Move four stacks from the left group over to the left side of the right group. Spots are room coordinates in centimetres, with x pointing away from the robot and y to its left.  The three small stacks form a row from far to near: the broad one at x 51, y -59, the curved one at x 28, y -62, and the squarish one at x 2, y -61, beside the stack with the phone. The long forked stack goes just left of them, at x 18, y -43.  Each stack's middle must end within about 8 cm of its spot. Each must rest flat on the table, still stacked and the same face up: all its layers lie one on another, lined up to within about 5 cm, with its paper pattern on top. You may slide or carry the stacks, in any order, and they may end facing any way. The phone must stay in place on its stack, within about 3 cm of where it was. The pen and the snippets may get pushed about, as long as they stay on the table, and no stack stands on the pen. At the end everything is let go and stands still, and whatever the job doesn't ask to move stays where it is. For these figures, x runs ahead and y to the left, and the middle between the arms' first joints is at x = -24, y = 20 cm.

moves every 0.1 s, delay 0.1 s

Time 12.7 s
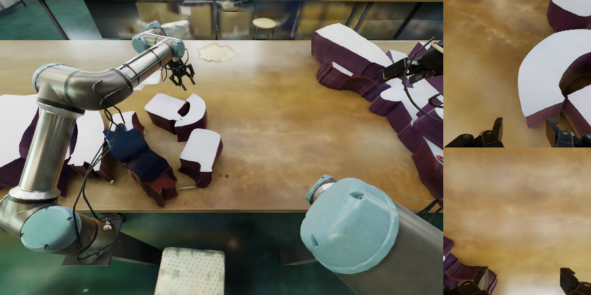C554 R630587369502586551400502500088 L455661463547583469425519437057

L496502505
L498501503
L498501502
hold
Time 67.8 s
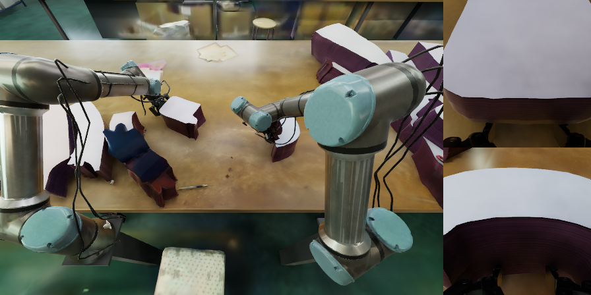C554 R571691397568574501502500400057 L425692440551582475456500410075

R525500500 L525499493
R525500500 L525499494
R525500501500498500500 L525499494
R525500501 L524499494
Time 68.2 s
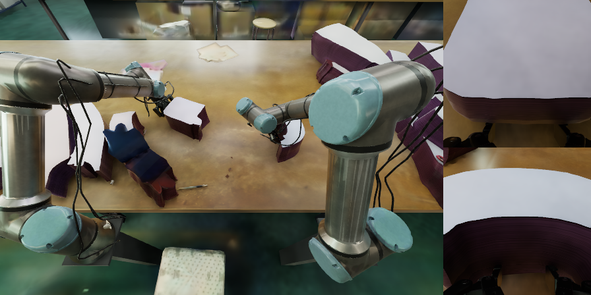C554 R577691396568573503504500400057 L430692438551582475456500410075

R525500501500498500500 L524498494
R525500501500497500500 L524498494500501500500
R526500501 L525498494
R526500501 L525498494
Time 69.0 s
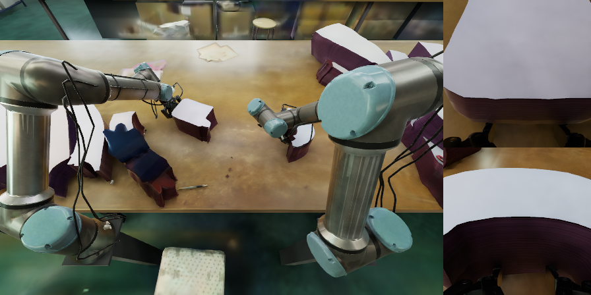C554 R588691397568574505508500400057 L442692435551582474455500411075

R526500502 L525499494
R526500502 L525499494
R526500502 L525499494
R526500502 L524499494500501500500
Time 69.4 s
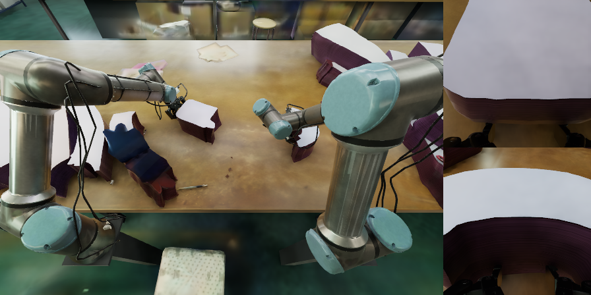C554 R594691397567574506509500400057 L448692433551582474455500411075

R525500502500499500500 L524499494
R519500501 L518500495
R518500502 L518500495
R517500502 L516500496500501500500
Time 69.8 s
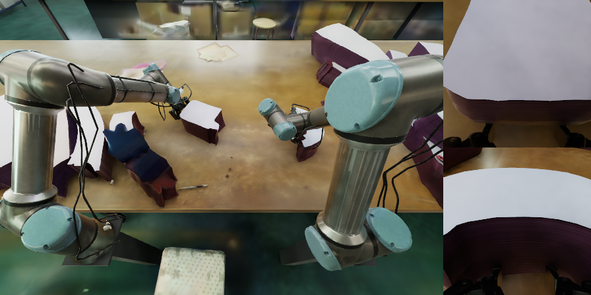C554 R600691397567574506510500400057 L453692432551582473454500411075

R517500502 L516500496
R517500502 L516500496
R516500502 L516501496500501499500
R515500501 L515501497
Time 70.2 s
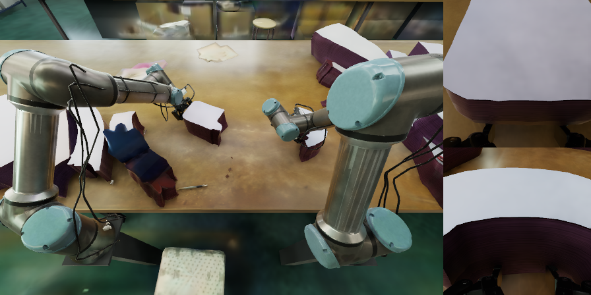C554 R604691398567574507510500401057 L457692431550582473454500411075

R514500501500499499500 L514501497500501499500
R513500501 L512501497
R511500501 L511501498
R510500501 L510501498500501500500
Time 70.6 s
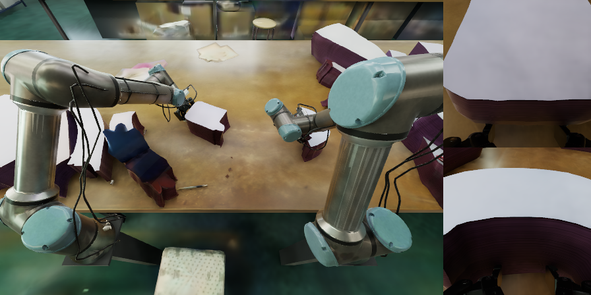C554 R607691398567574507511500401057 L460692430551582473453500412075

R509500501 L509501498
R509500501 L508500499
R508500501 L507500499
R507500501 L507501499
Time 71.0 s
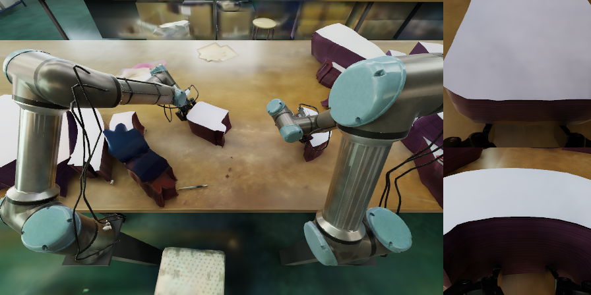C554 R609691398568573507511500401057 L462692429551582472452500412075

R507500501 L506501499
R506500501 L506501499
R506500501 L505501499
R505500501 L505501500
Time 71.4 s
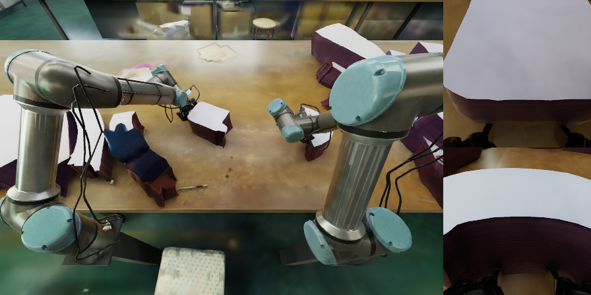C554 R610691398568573507511500401057 L463692429551582472452500412075

R505500501 L505501500
R505500501 L505501500500501500500
R505500501 L505501500
R505500501 L505501499
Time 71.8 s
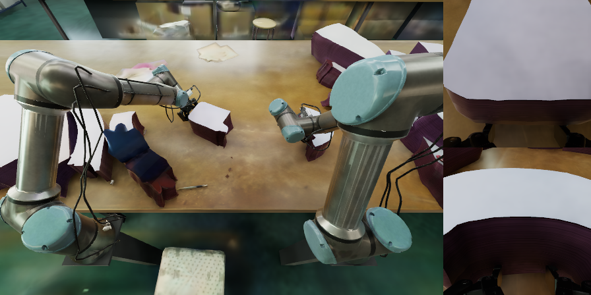C554 R611691398568573507511500401057 L464692429551582472452500412075

R505500501 L504501499
R505500501 L504501499
R505500501 L504501499
R504500501 L504501500
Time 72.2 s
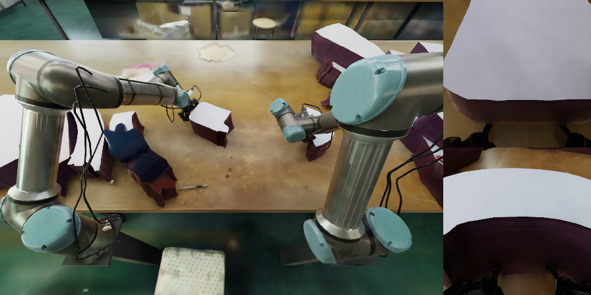C554 R612691398568573507511500401057 L465692428550582472452500412075

R503500500 L503501500
R503500500 L502501500
R502500500
hold
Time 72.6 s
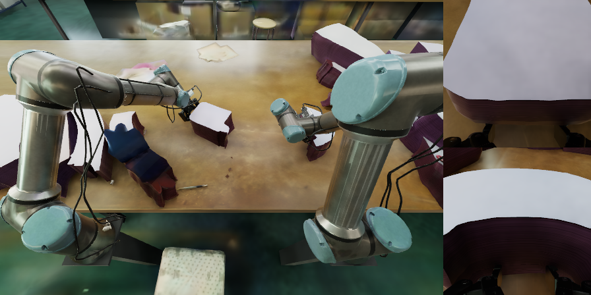C554 R613691398568573507511500401057 L466692428550582472452500413075

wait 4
R505500501 L506500499500501500500
R511500502 L511500497
R517500502501501500500 L517500495500502500500
R520501503 L520500494500503500500
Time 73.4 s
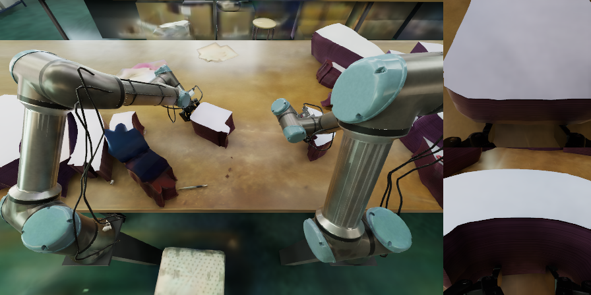C554 R614690399568573507511500401057 L467692428550582472451500413075

R522501503 L522500494500503500500
R523501503 L523499494500503500500
R524501503500501501500 L524500493500503501500
R524501502 L524500493
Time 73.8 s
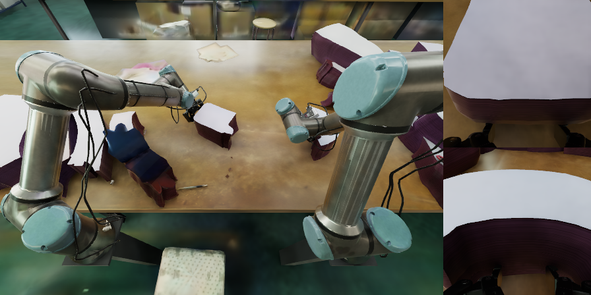C554 R619690399568573507510501401057 L472692427550582471449500414075

R523501502500502501500 L523500493500503501500
R523501502 L523500493500504500500
R523501503 L523500492500504500500
R523501503 L523500492500504500500
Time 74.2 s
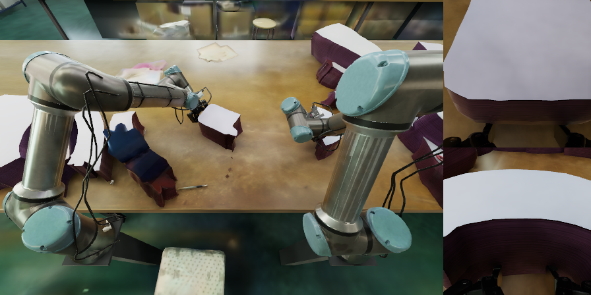C554 R625690400567573507509501400057 L478692425548582470447500415075

R523501503500501500500 L523500492500504500500
R523501503 L523500492500504500500
R524501502500502500500 L523500492500505500500
R523501502 L523499491500505500500
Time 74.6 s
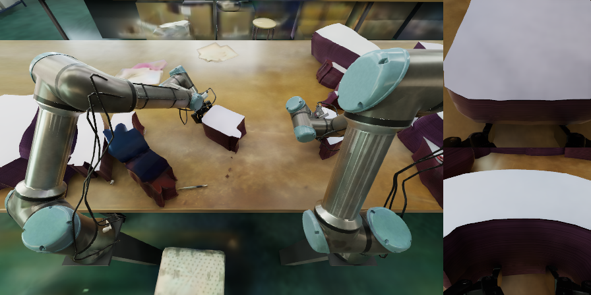C554 R631690401568573506508501400057 L484692423547582468444500417075

R524501502 L523499491500505500500
R523501502 L523499490500505500500
R523501503499502500500 L522500490500506500500
R523501503 L522500490500506500500
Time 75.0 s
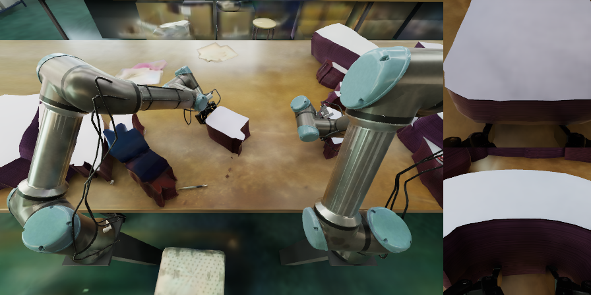C554 R637690401568573505507501400057 L489692421546582466441500419075

R524501503 L522500490500506500500
R524501503500502500500 L522500490500506500500
R524501503 L522500489500506500500
R523501503 L522500489500506500500
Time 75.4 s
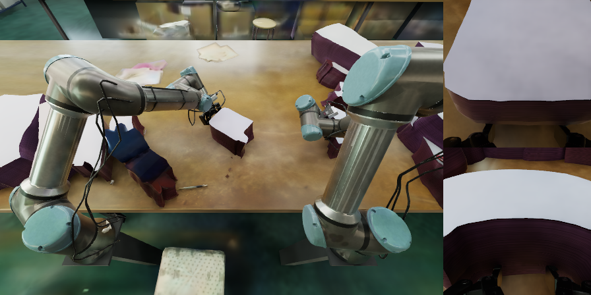C554 R642690402568573504505500400057 L495692419544582464437500422075

R523501503500502500500 L522500489500507500500
R523501503 L522500488500507500500
R524501503500502500500 L521500488500508500500
R524501503 L521500487500508500500
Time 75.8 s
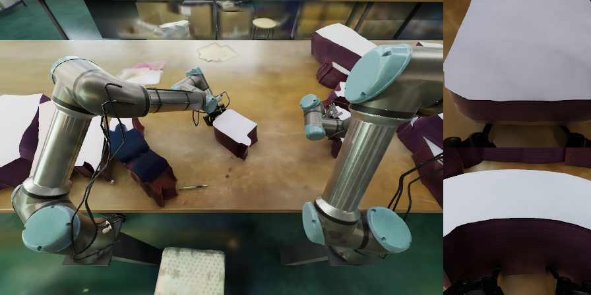C554 R648691402568573503504500400057 L500692416542582462433500426075

R524501503500502501500 L521500487500508500500
R524501503 L521500487500508500500
R524501503500502501500 L521500487500508500500
R523501502 L520500487500508500500
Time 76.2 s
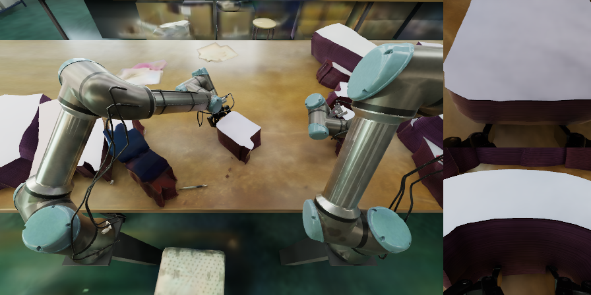C554 R654691403568573502502500400057 L505692413540582459428500430075

R523501502500503500500 L520500487500508500500
R523501502 L519500487500508500500
R524501502 L518500486500509500500
R524501502500503500500 L518500486500509500500
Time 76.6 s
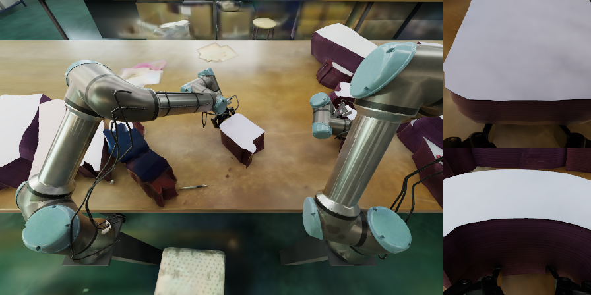C554 R660691403568573501500500400057 L510692410537582456424500435075

R525501502 L518500486500509500500
R525501502 L518500486500509500500
R525501502500503500500 L517500486500509500500
R523501502 L516500487500508500500
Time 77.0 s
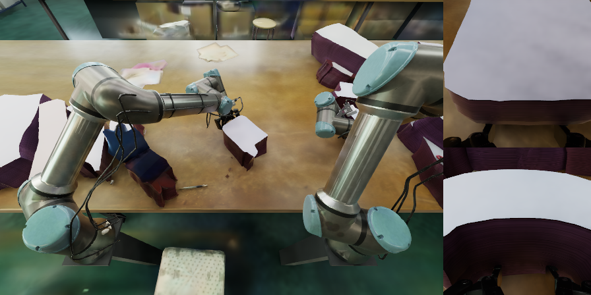C554 R666691404568573499498500400057 L515692406534582454419500441075

R523501502 L515500486500508500500
R523501502500503501500 L515500486500508500500
R523501502 L514500486500509500500
R524501502500503501500 L514500486500509500500
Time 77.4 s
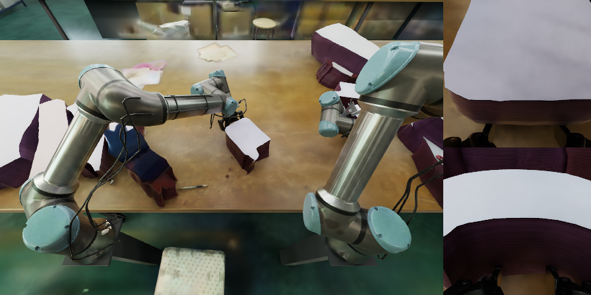C554 R671691404568573498496500400057 L518692403531582451415500447075

R524501502 L514500486500509500500
R524501501500503500500 L514500486501509501500
R524501501 L514500485501509501500
R523501501500503500500 L513500486500508500500
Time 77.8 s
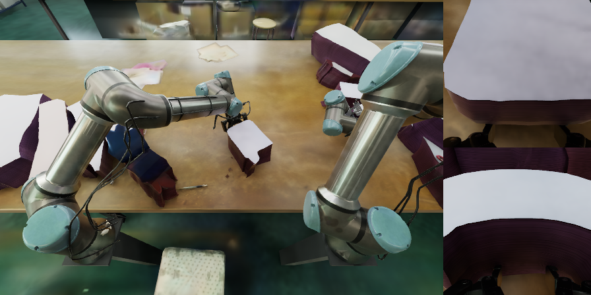C554 R677691404568573496494500400057 L522692400527582449412500453075

R523501501 L513500486500508500500
R523501501500503500500 L512500486500508500500
R523501501500503500500 L512500486500509500500
R524501501500503500500 L512500486500509500500
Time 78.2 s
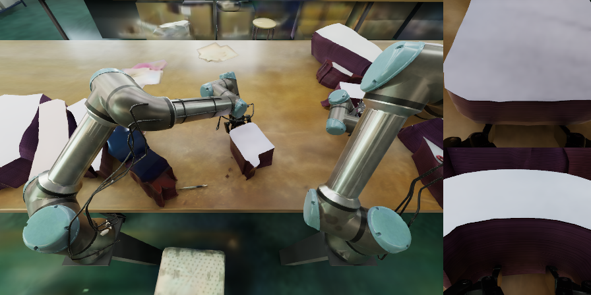C554 R683691404568573495492500400057 L525692396524582448409500459075

R524501501500503500500 L512500486500509500500
R525501501500503501500 L512500486500509500500
R525501501500503501500 L512500486500509500500
R523501501500503501500 L511500486500508500500
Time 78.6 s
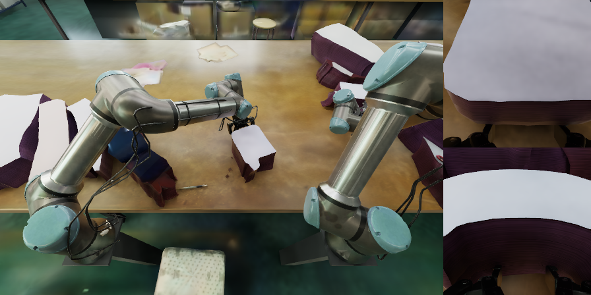C554 R689691404568573493489501401057 L528692393520582446406500466075

R514496501 L510500486500508500500
R505491501 L510500486500508500500
R497486502 L509500486500509500500
R492481502 L510500486500509500500
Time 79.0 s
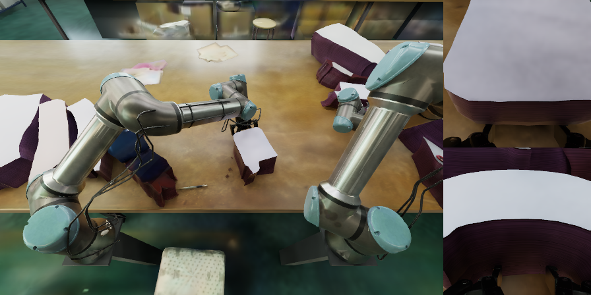C554 R692690404567574491487500401057 L531692389516582445404501473075

R488478503 L510500486500509500500
R486478503 L510500486500509500500
R486477503 L510500486500509501500
R486478503 L509500486500508501500
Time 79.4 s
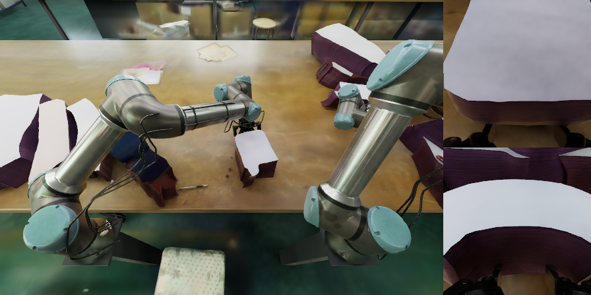C554 R690685404567574491487500401057 L534692386512582444402501481075

R489477503 L509500486500508501500
R492476503 L508500486500508500500
R494475502 L508500486500509500500
R495475502 L508500485500509500500
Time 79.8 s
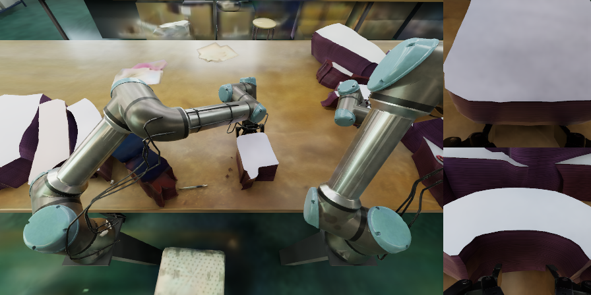C554 R688681405567574491487500401057 L536692383508582443401500486075

R496474502 L509500485500509500500
R496474502 L509500485500509500500
R497474501 L509500485500509500500
R497474501 L508500486500508500500
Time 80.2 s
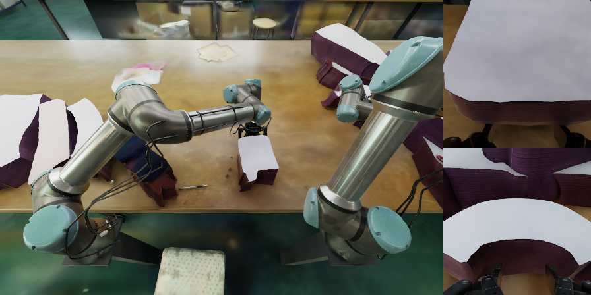C554 R687675405567574491487500401057 L538692379504582443400500494075

R495457501500500500530 L502480502500506500500
R494439502500500500530 L496460517500504500500
R494446502500500500530 L494455520
R495459502500500500530 L494456519
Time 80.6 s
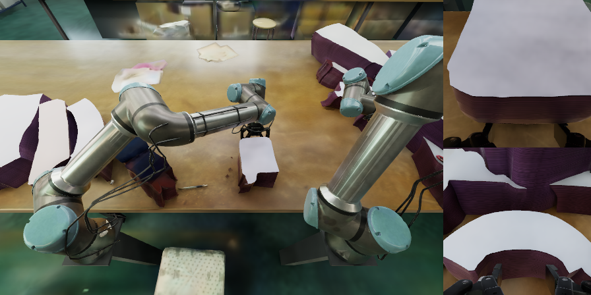C554 R686666405567574491487500401062 L539688378501582443400500499075

R497475501500500500522 L494463514
R498487501501500500507 L496469509
R498493501 L497472506
R499496501 L497473505
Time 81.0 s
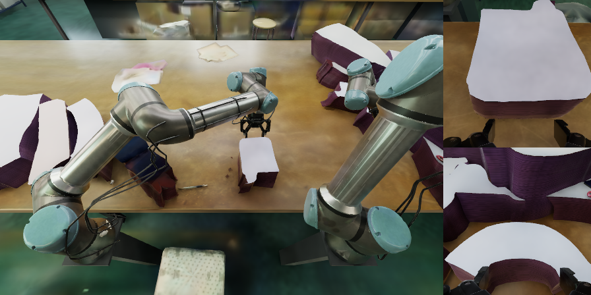C554 R686658405567574491486500401087 L538679382500582443400500500075

R499498501 L497473504
L498473504
L498477503
L498478503500500500513
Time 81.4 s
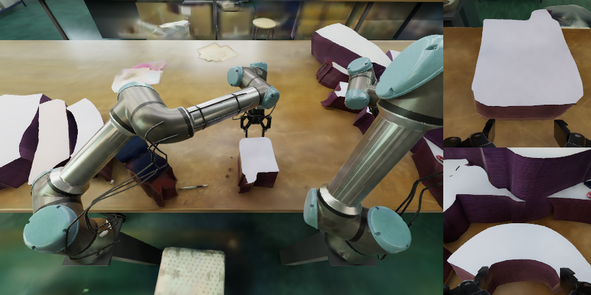C554 R685657405567574491486501401087 L538674382500582443400500500075

L498480503500500500513
L498480503500500500513
L498481503501500500513
L498482503501500500507
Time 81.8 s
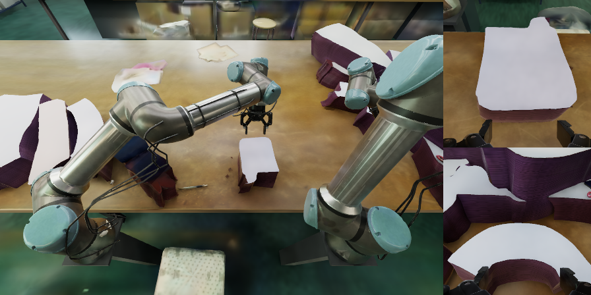C554 R685657406567574492486501401087 L538669383500582442400500500088

L498484503
L498484503
L498484503
L498485503
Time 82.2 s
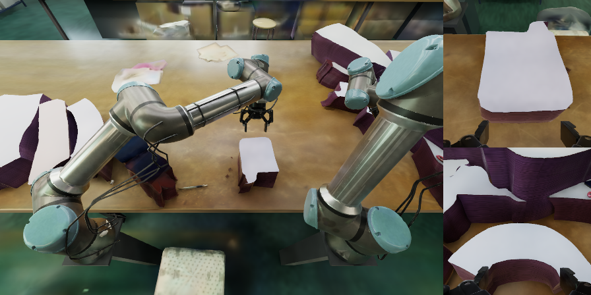C554 R685657406567574492486501401087 L538666383500582443400500500088

L498486503
L498488503
L498489503
L498490502
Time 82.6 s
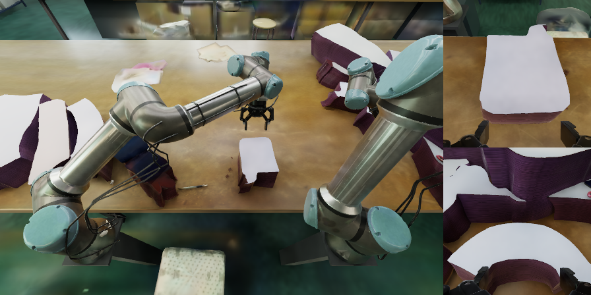C554 R685657406567574491486501401087 L538663383500582443400500500088

L498491502
L498492502
L498493502
L498493502
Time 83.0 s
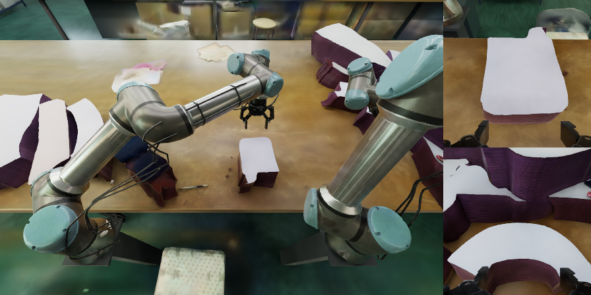C554 R685657405567574491487501401087 L538662383500582443400500500088

L498494502
L498494502
L498494502
L498494502
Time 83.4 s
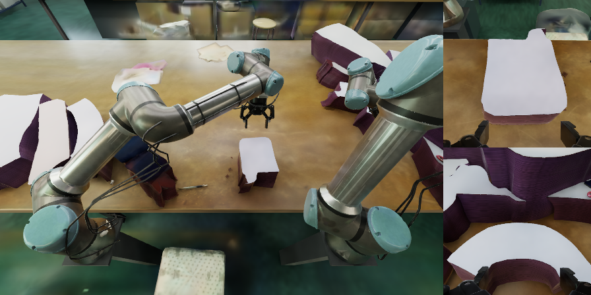C554 R685657405567574491487501401087 L538661383500582443400500500088

L498494503
L498494503
L498495503
L498496502
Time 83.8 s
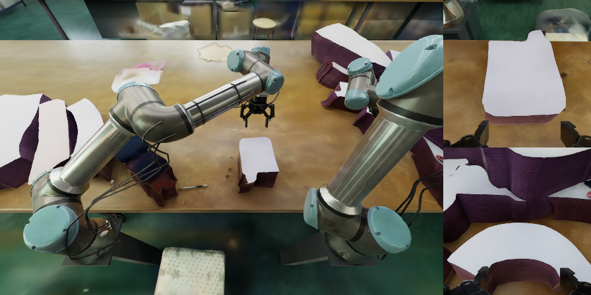C554 R685657405567574491487501401087 L538659383500582443400500500088

L498497502
L498498502
L498499502
L498499502
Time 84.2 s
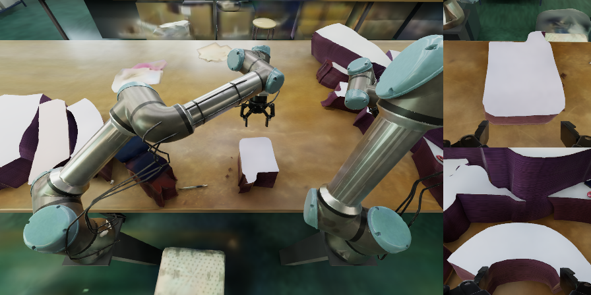C554 R685657405567574491487501401087 L538659383500582443400500500088

L499500501
L499500501
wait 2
L499499501
L495495503500498500500
L489489506500495501500
L481481510500491502500
L472471513501487503500
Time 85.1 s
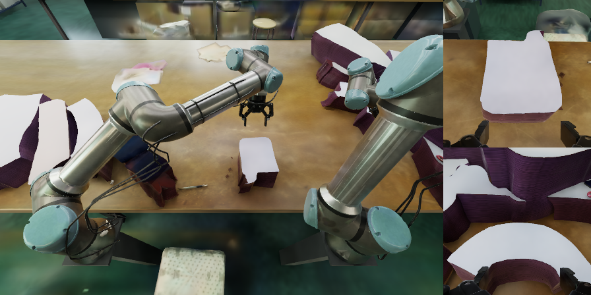C554 R685657405567574491486501401087 L536658385500582443400499499088

L462463516501484504500
L452457518501480504500
L442453518501477505500
L431449517501474506500
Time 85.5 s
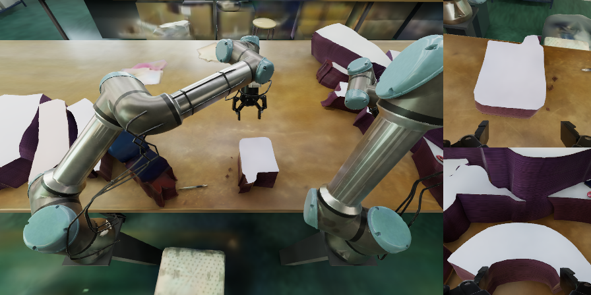C554 R685657405567574491486501401087 L528651389505583444401496486088

L421447513501471507500
L411447509501468507500
L402448502501466507500
L394452495500463508500
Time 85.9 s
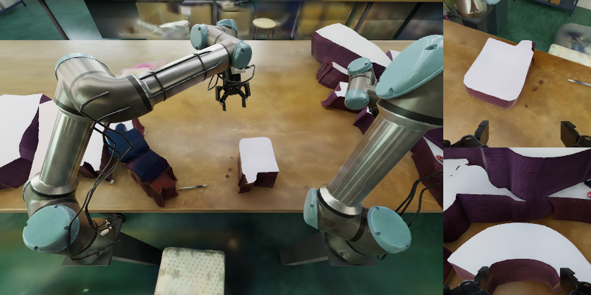C554 R685657405567574491487501401087 L510639393513584447407491464088

L388456486499462508500
L383463477499460508500
L380470467498460508500
L378478458498459507500
